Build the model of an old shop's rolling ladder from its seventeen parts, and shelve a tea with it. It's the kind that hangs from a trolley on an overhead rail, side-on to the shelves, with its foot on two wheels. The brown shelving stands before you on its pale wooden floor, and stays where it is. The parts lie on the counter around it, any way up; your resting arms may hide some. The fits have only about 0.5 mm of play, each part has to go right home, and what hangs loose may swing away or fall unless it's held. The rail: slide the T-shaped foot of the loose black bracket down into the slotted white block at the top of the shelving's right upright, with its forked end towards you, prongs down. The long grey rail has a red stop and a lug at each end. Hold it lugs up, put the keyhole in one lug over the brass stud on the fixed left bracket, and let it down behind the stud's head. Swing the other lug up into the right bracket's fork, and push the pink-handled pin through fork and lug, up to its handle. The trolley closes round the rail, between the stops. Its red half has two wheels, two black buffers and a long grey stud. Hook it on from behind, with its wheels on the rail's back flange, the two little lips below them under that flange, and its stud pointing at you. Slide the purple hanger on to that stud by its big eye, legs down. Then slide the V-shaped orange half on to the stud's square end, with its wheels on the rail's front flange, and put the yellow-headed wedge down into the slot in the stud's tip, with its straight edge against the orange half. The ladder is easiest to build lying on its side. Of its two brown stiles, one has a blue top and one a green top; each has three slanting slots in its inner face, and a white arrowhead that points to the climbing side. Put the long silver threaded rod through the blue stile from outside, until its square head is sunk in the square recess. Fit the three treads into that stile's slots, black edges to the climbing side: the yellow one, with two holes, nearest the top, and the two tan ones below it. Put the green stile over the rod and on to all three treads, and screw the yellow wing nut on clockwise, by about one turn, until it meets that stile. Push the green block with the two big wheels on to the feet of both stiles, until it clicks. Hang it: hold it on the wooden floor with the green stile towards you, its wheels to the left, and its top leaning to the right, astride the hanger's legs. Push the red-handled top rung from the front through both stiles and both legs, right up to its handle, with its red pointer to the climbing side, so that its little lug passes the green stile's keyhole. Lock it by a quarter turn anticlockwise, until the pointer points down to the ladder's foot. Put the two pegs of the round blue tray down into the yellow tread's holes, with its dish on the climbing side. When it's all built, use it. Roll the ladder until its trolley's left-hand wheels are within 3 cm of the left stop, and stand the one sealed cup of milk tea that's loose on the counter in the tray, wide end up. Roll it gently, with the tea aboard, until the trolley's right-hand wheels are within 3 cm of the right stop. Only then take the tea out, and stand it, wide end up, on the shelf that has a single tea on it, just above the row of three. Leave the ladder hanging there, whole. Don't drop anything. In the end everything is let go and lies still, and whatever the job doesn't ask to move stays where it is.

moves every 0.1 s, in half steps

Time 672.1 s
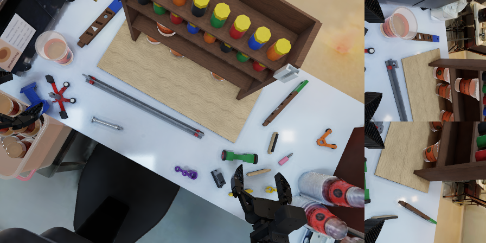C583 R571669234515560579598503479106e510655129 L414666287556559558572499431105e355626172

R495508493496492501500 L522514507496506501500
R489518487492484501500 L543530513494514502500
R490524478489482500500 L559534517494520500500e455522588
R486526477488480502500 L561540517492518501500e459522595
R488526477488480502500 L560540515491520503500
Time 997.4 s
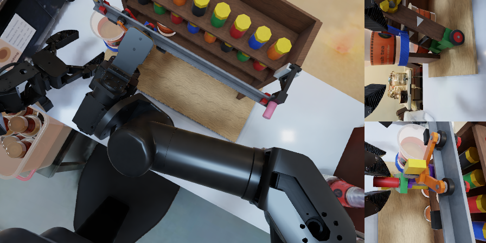C583 R479652298503584555584527453023e549583222 L453665318559542569423503564086e343628233

R546502473 L544498476
R546502473 L543500476501506497505
R546502473 L545498478503508497505
R546504473 L543498478502510495505
R546504473 L543498476502512495500
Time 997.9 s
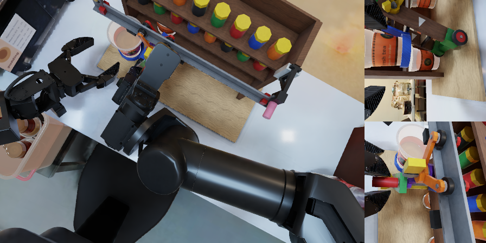C583 R490652292503584555584527453023e559582213 L464664312565538566428504569091e347633235

R546502473 L542498481504512494500
R546502473 L544500480504512494500
R546502475 L543500478506514494500
R546502473 L543498478506514494500
R546502473 L542500481504514494500
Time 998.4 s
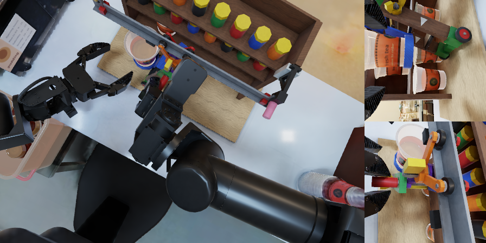C583 R502652286503584555584527453023e567581203 L475664307575531559437503578091e350637236

R546502473 L542498481506516492500
R546502473 L542498481506516492500
R546502473 L541502479504514494500
R546502473 L544498480506514494500
R546502475 L544498480506514494500
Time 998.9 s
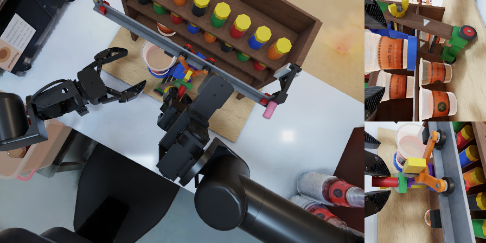C583 R513652280503584555584527453023e574581190 L486663302584523549449502586091e355641237

R546502475 L544500480504514494500
R546502473 L544498480504514494500
R546502473 L546498480504512494500
R546502473 L545498478504510494500
R546502473 L547498477504510494500
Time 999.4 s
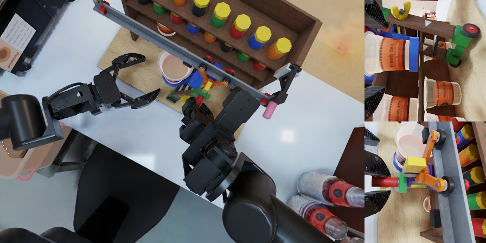C583 R524652273503584555584527453023e578581176 L497662297590516540459501591091e362645238

R546502473 L547500477503510497500
R544502476 L545500478501506497500
R541502477 L541500479501504497500
R527502486 L526502484
R524502489 L521502488
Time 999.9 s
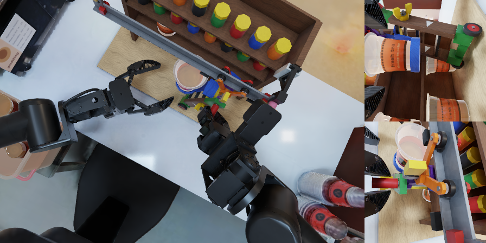C583 R533652268503584555584527453023e579581165 L507662292592513537463500593091e368650239

R521500488 L521502488
R522500490 L521500488
R515502495 L513502493
R513502493 L511502494
R513502493 L511502494
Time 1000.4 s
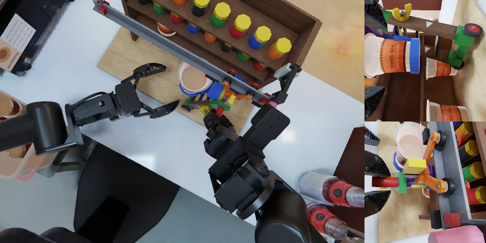C583 R536652267503584555584527453023e579582161 L510662290592513537463500593091e371651239

R511502494 L511502494
R511502496 L509502497
R509502497 L508502497
R508502497 L507502495
R509502495 L509502495
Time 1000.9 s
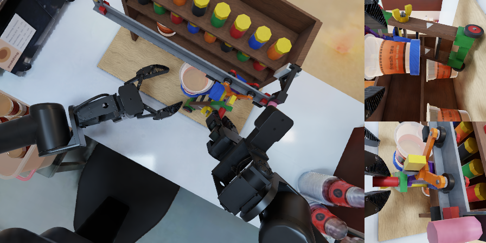C583 R538652266503584555584527454023e579582160 L512662289592513537463500593091e373652239

R509502497 L507502495
R506502498
hold
hold
hold
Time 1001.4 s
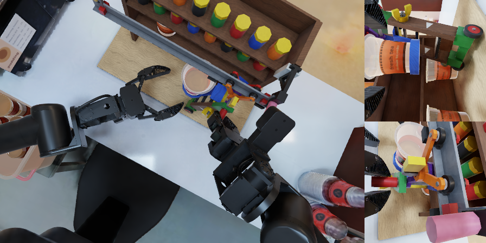C583 R538652266503584555584527453023e579582159 L513662289592513537463500593091e374653239

L517502507
L534502513
L546500516497502499500
L548502515
L546504518
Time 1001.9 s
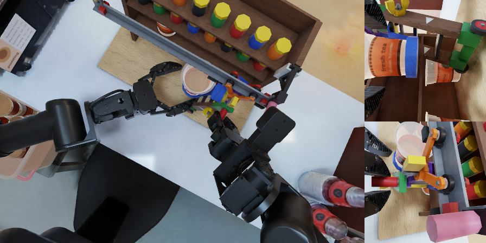C583 R539652265503584554584527453023e579582159 L522663292592514536463501593091e383655241

L541506515
L525504510
L520502508
L522504507
L517502505
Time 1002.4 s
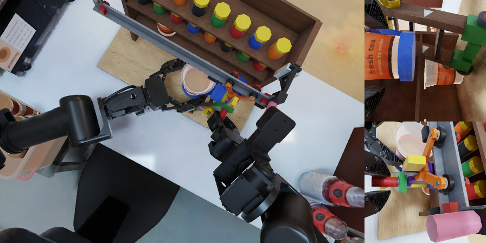C583 R539652265503584554584527453023e579582159 L529664295592514536463501593091e390656243

L504500501500500500492
L500498500500500500492
L500500500500500500484
L500500500500500500484
L500500500500500500484
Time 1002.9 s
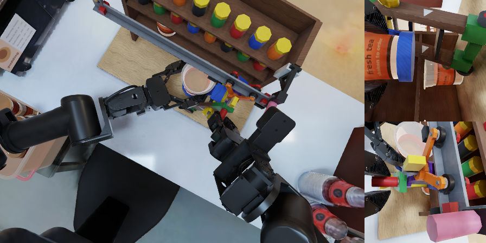C583 R539652265504584554584527453023e579582159 L529664295592514536463501593074e391656243

L500500500500500500484
L500498500500500500484
L500500500500500500484
L500500500500500500484
L498500501500500500492
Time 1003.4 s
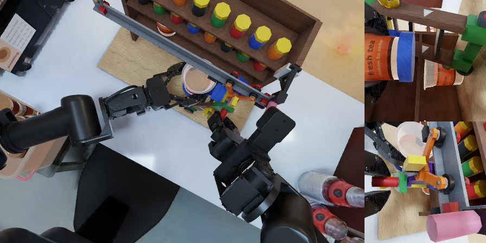C583 R539652265504584554584527453023e579582159 L529664295592514536464501593065e391656243

L498500501500500500492
L500488500500500500492
L500478500
L500468500
L499464503
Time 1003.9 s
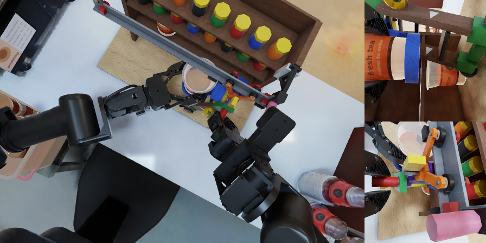C583 R539652265504584554584527453023e579582159 L529661294592515536464501593065e391656244

L499476503
L501488502
L501494502
L501496502
L500496500
L500494500
L500494500
L500494500
L500494500
L500494500
L500494500
L500496500
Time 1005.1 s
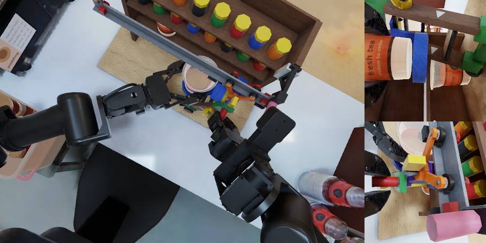C583 R539652265504584554584527453023e579582159 L529659294592514536464501593065e390656244

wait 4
L477500512502496499490
L454500525502490499490
L440504534500486500490
L439502530500486500490
L439504532502486499490
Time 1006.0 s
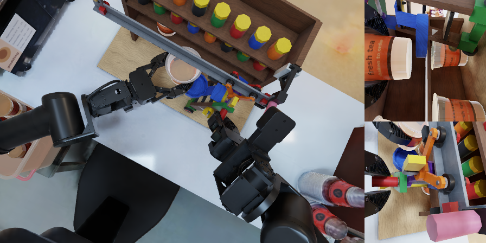C583 R539652265504584554584527453023e579582159 L517658301588513545454500589065e383655242

L443508531501486497490
L462524530500484500490
L478536529499484503490
L502530525498488501490
L518522526500490500490
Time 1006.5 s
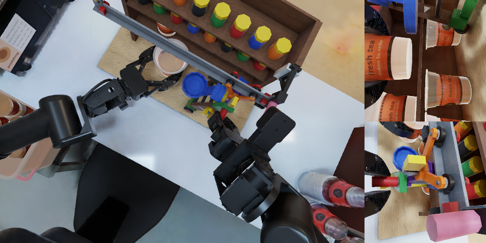C583 R539652265504584554584527453023e579582159 L511664309582513556443501582065e382656238

L530508525500494500490
L536502525500496500490
L544498529
L550502527
L550500529
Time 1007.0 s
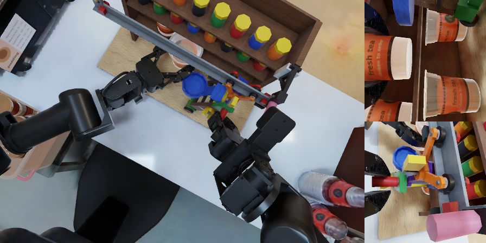C583 R539652265504584554584527453023e579582159 L521665316580512558441501581065e393657241

L550500529
L548500528
L542500523
L534498518e528488531
L528498513e520486531
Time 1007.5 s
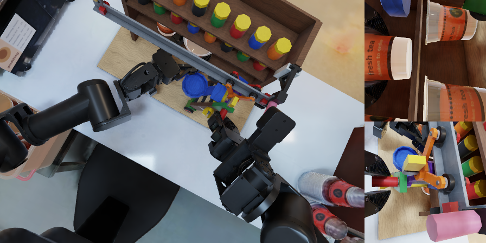C583 R539652265504584554584527453023e579582159 L531665322580513558441501581065e403656247

L523500511
L520502508
L517500507
L513498506
L510498505e504488522
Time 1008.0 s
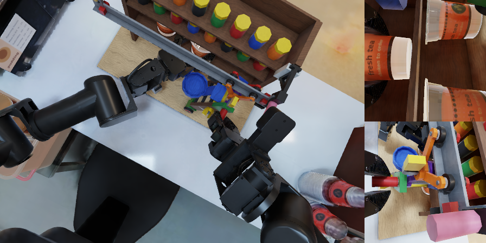C583 R539652265504584554584527453023e579582159 L535665324580513558441501581065e407655250

L509500501e498488524
L504506501
L502510499
L500512500
L502506499
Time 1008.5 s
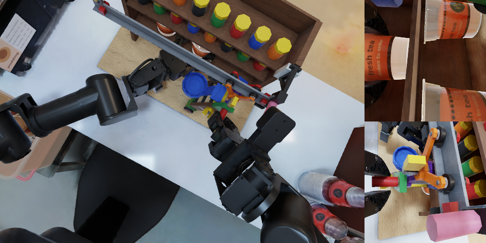C583 R539652265504584554584527453023e579582159 L535666325580512559441501581065e407653252

L501504497
L503502497
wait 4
R500500500500500500527 L502502499500500500524
R500500500500500500527 L500502500500500500524
R500500500500500500521 L500502500500500500519
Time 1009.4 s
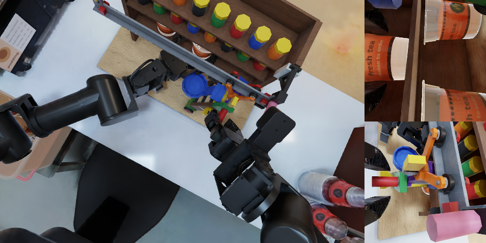C583 R539652265504584554584527453045e579582159 L536666324580512558441501581084e407653252

R500500500500500500508 L500502500501500502508
hold
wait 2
L498504501
R499486492 L483500489
R498472482 L469498477
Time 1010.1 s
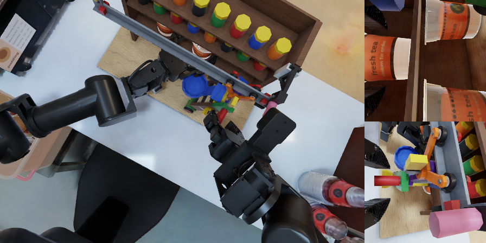C583 R539651264503584554584527453049e579582157 L534665323580512559441500581089e404653251

R499458479 L457498468
R498456477 L452496466
R498448475 L446496462
R498444471 L442496457
R500460483 L462500471
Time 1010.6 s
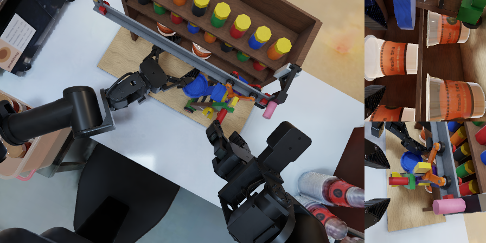C583 R538642257503584553584527453049e578581150 L522664315580512559441500581089e391654248

R499464485 L462498471
R496462478 L455494467
R500460481 L455498467
R501474491 L474500480
R499488498 L478500485
